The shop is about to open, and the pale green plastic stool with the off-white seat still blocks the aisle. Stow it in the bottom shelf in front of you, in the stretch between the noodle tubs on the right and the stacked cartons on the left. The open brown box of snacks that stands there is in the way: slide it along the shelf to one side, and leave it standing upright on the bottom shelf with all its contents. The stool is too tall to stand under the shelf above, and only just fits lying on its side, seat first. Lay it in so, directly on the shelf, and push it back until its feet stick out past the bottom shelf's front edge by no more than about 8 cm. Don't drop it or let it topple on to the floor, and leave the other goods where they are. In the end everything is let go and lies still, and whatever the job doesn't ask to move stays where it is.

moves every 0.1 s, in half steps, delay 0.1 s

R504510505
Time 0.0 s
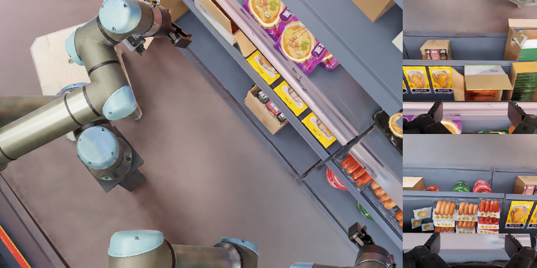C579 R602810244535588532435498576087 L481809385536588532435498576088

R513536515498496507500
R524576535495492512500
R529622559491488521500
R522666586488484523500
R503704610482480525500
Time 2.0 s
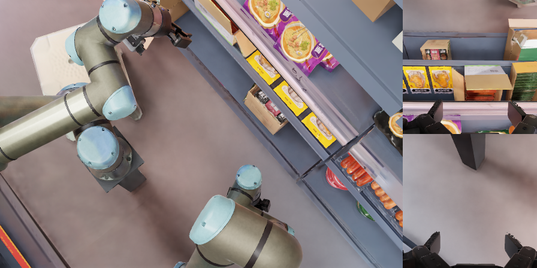C579 R536941273508597479406514532087 L481809385536588532435498576088

R495504497
hold
hold
hold
R505502509502500499500
R519506531506502495500
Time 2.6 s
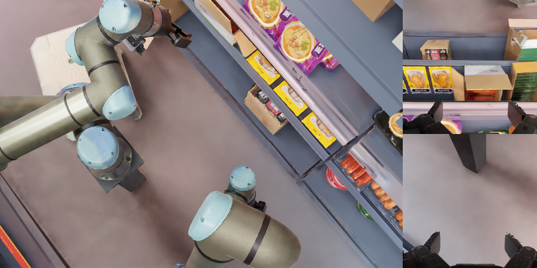C579 R534943271509597478406516531087 L481809385536588532435498576088

R538514567515504490500
R558520603523508484500
R571524631530512477500
R583528652535514473500
R586530665542516472500
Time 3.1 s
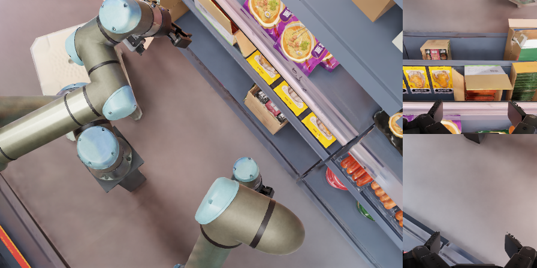C579 R545946291519598492410521539087 L481809385536588532435498576088

R590530673547516471500
R584528669549518472500
R581526662551520473500
R572524648553520476500
R562522630553520479500
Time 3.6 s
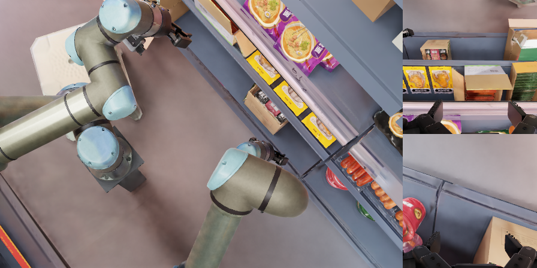C579 R564952329541588523422521559087 L481809385536588532435498576088

R551520611551518480500
R540516592547516484500
R531514571541514487500
R521512550535510489500
R514510532526508491500
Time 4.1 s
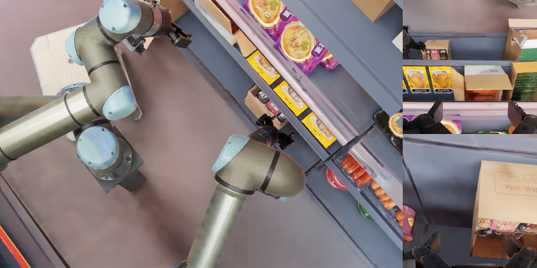C579 R574955351556568547433505574087 L481809385536588532435498576088

R507506518517504496500
R504504507507502499500
hold
hold
hold
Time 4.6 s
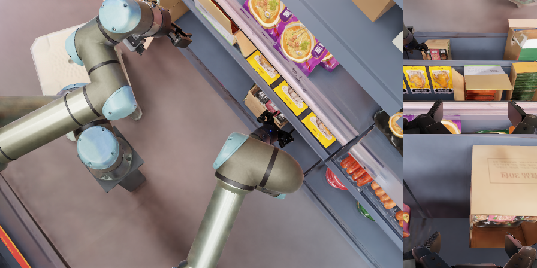C579 R576956355559562552435500576087 L481809385536588532435498576088

hold
R507508505500500500463
R513516513500502500463
R518522516500502500464
R518524516500502500481
R520524515
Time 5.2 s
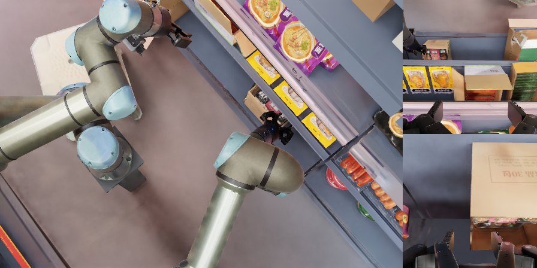C579 R578959357560561551435499576052 L481809385536588532435498576088

R512516511
R513516510497500500491
R515516511497500500491
R518522516500500500491
R518522516
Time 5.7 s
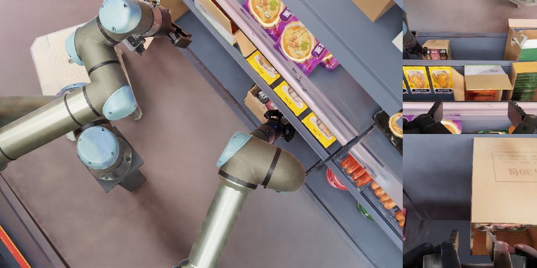C579 R582963360560562551435500576041 L481809385536588532435498576088

R518522516
R515514511
R513516510
R515518511
R518522516
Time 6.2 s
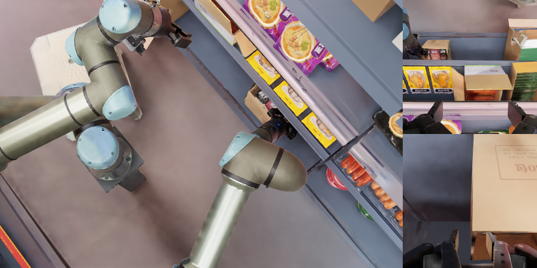C579 R585967363560561551435499576041 L481809385536588532435498576088

R520522517
R520522517
R513516510
R505506503
R499496498
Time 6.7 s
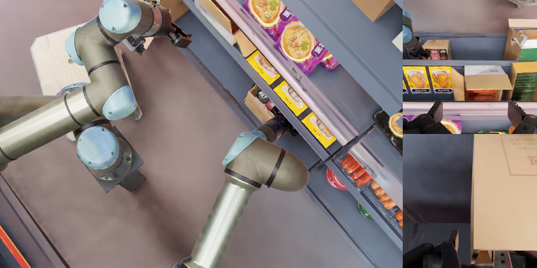C579 R589971366560561551435499576041 L481809385536588532435498576088

R500496500497500500460
R500496500498500501460
R501496502500500500460
R500496503502500499476
R501494502502500499492
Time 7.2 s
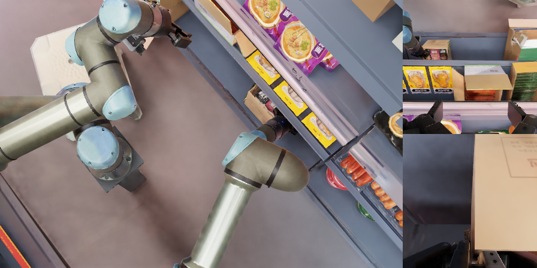C579 R589971366560562551435500576007 L481809385536588532435498576087

R501496502500500500494
R500498500500500500494
R501498502500500500494
hold
hold
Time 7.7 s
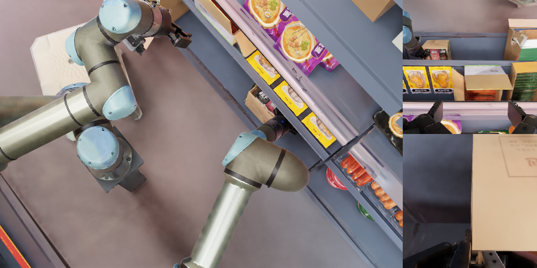C579 R589970366560562551435500576005 L481809385536588532435498576087

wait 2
R500494500
R500488500
R508488491
R516494482
R523498475
R523498475
R523498475
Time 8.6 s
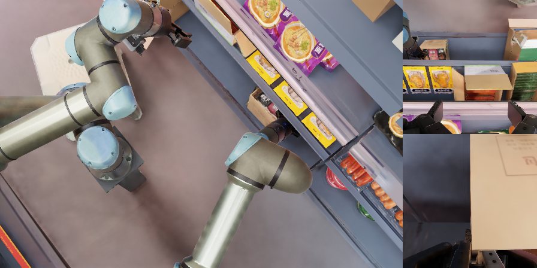C579 R591969363560562551435500576005 L481809385536588532435498576087

R519498479
R519498479
R519496479
R523498475
R523498475
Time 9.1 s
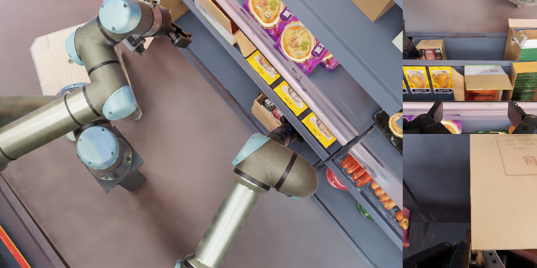C579 R596969358560562551435500576005 L481809385536588532435498576087

R523498475
R518498477
R517498480
R519498482
R519498482
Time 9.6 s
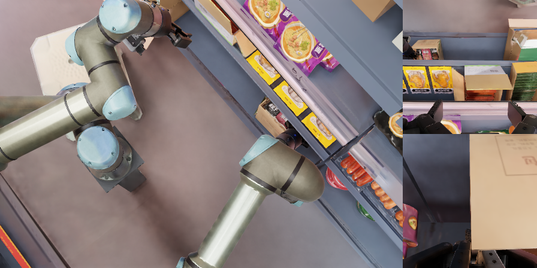C579 R600969353560562551435500576005 L481809385536588532435498576087

R517498483
R513498484
R513498487
R511498488
R512498490
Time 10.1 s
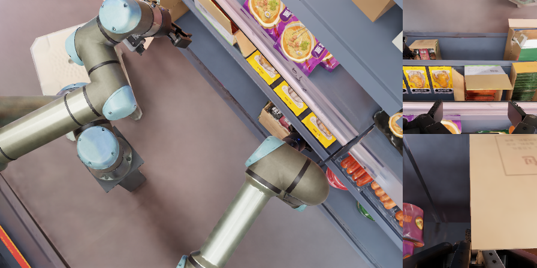C579 R603969349560562551435500576005 L481809385536588532435498576087

R511498488
R508498491
R506498492
R508500494
R508500494
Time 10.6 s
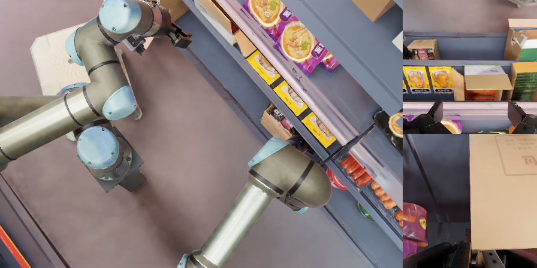C579 R605969347560562551435500576005 L481809385536588532435498576087

R508500494
R505502493
R505504493
R503504495
R503504495
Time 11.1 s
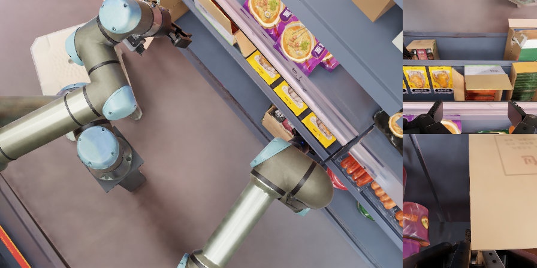C579 R606969346560562551435500576005 L481809385536588532435498576087

R502504493
R504506492
R504506492
R505506493
R503504495
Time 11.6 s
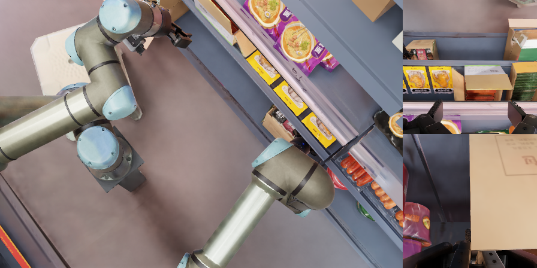C579 R607969345560561551435500576005 L481809385536588532435498576087

R502506493
R504506492
R502506493
R502504496
R500504497
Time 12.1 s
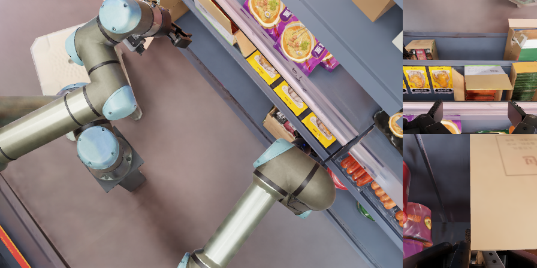C579 R607969345560561551435500576005 L481809385536588532435498576087

R500504497
R500504497
hold
R499500498500500500524
R500500500500500500524
R500498500500500500524
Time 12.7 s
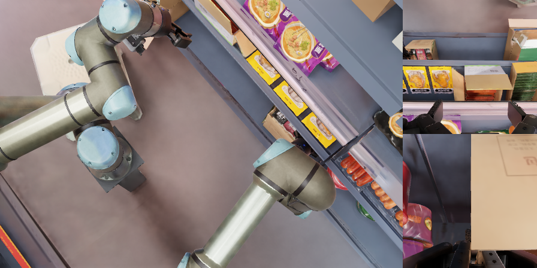C579 R607970344560562551435500576011 L481809385536588532435498576087

R498498501500500500513
R476466481
R452434462
R429408450500500500508
R425410454500500500508
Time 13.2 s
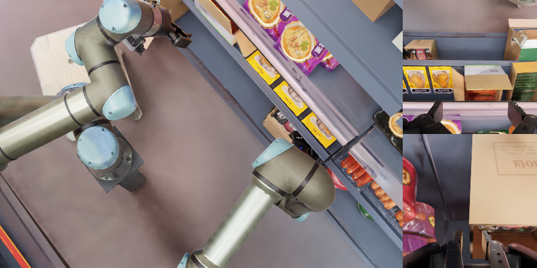C579 R602963340560562551435500576030 L481809385536588532435498576087

R417414457500496500530
R411418459502494499523
R404424463502484499536
R401426466500476500522
R399426470500464500526
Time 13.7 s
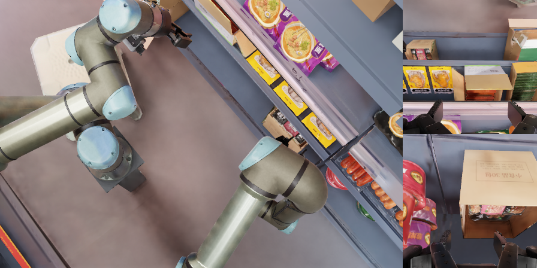C579 R583945330557562554431500572067 L481809385536588532435498576087

R397426471501460502514
R435452481503472500513
R472478492500488500500
hold
hold
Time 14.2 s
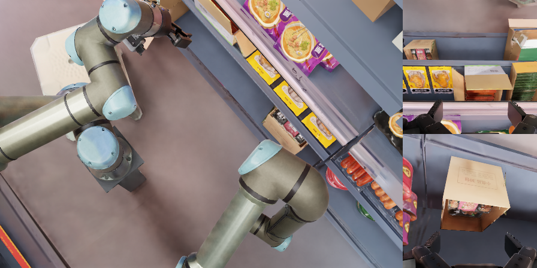C579 R568935325545562565418500557087 L481809385536588532435498576087

hold
hold
R496502508
R485512528503494500500
R467528557504486499500
R443546587506476498500
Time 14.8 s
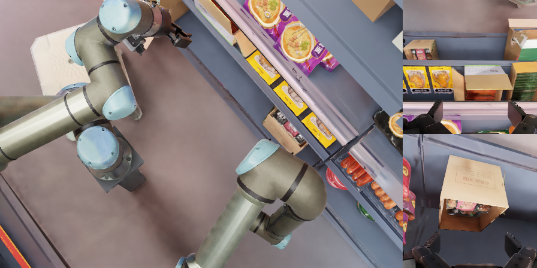C579 R566935328544561566417500556087 L481809385536588532435498576087

R419560612506468495500
R392572630509462495500
R366580639509456495500
R336588640512452495500
R309592636512448495500
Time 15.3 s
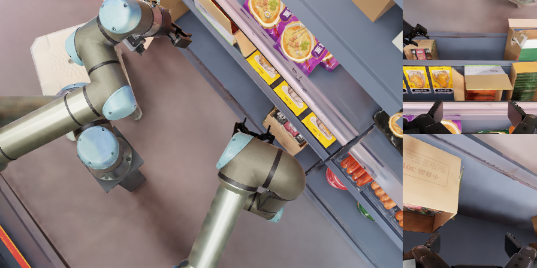C579 R544949355526555580405500531087 L481809385536588532435498576087

R283596624515448496500
R265596608515446496500
R250594584515446496500
R242590560515446496500
R240584532515448496500
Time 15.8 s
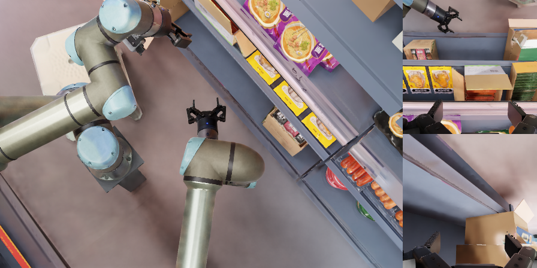C579 R494969381492544589401502490087 L481809385536588532435498576087

R248580508515450496500
R264572486513454497500
R285562471513458497500
R315552462512464498500
R349542460510470499500
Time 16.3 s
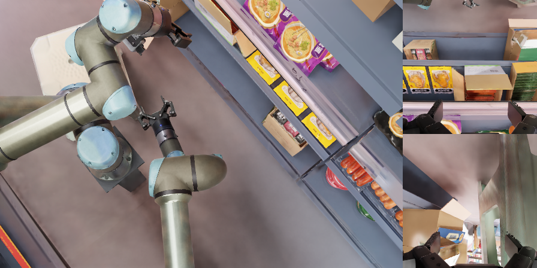C579 R441984381461534585411508456087 L481809385536588532435498576087

R390534465506478500500
R433522476503486500500
R471514488500494500500
R494506492
R500506497
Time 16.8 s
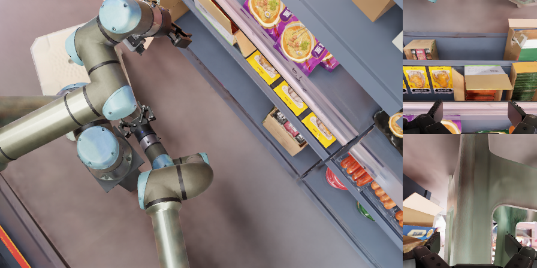C579 R422989376450531581418510444087 L481809385536588532435498576087

R500504497
hold
R500504497
R500504497
R500504497
hold
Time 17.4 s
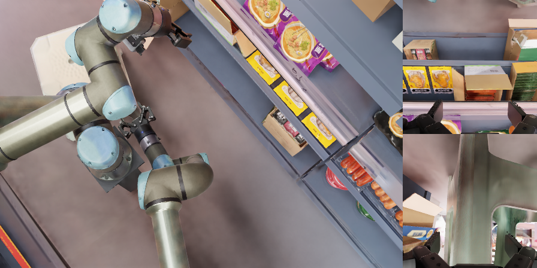C579 R422989376450531581417510444087 L481809385536588532435498576087

hold
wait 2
R495504509502502499500
R487508519502506499500
R483512527502508499500
R483512527500508500500
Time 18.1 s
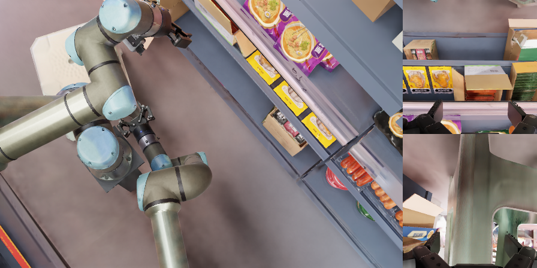C579 R421990378451531582416511446087 L481809385536588532435498576087

R488510523
R487508522
R488508523500502500500
R483510527
R485510528500504500500
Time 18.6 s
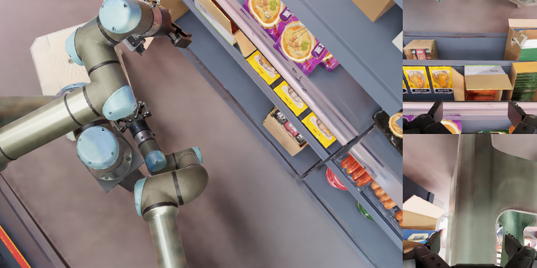C579 R417993383454531583415511449087 L481809385536588532435498576087

R488508523
R488508523
R486508524
R485510528
R485510528
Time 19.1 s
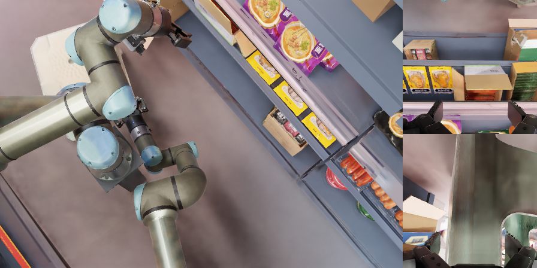C579 R414995389455531584414511450087 L481809385536588532435498576087

R488508523
R493500514
R500496503
R500494500500500500460
R500492503501500502460
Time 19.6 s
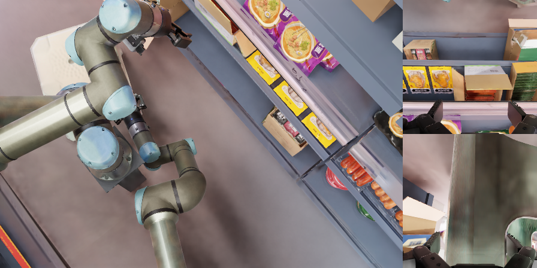C579 R413997392455531584414511450087 L481809385536588532435498576087

R500492506501500502460
R500492506503500500460
R500496503502500499460
R500496503502500499460
hold
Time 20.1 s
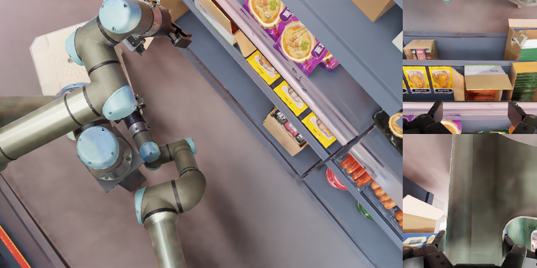C579 R413996392455531584414511450074 L481809385536588532435498576087

R498496501
R498496501
R498496501
R508490504500496500490
R517482504500494500490
R526480507500490500490
R528484508500490500490
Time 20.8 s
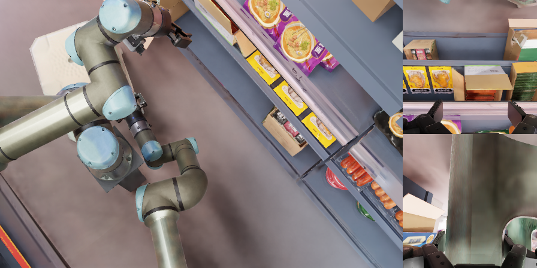C579 R414994392453531583415511448074 L481809385536588532435498576087

R529488510500490500490
R529490512500490500490
R528490515500492500490
R530492517500492500490
R530492517500492500490
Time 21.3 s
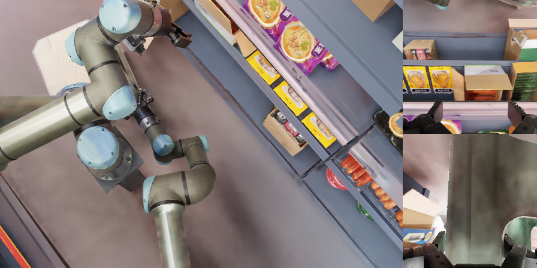C579 R420991395447531579420511441074 L481809385536588532435498576087

R522494513500494500490
R519494513500494500490
R517494514
R523494518500494500490
R521496516
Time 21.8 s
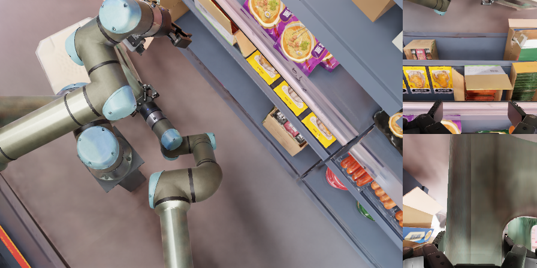C579 R425990398443531576423511438074 L481809385536588532435498576087

R520496515500494500490
R517498511
R515498511
R509502505
R509502505498498501490
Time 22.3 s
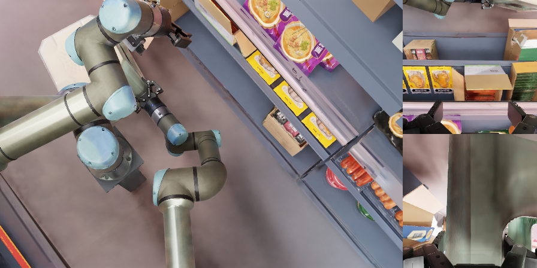C579 R428989401441530575425511435074 L481809385536588532435498576087

R509502505
R511502507500496500490
R511506504
R511506504
R510506502497498500490
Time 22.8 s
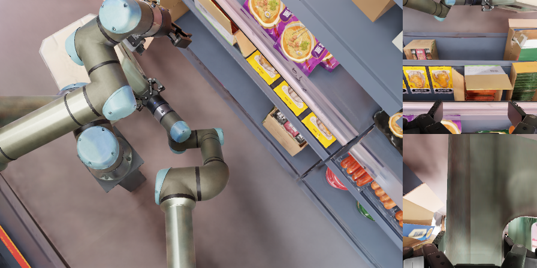C579 R430988402439530573426511434074 L481809385536588532435498576087

R510506502
R508506501
R505502503
R505500503
R507500505500498500490
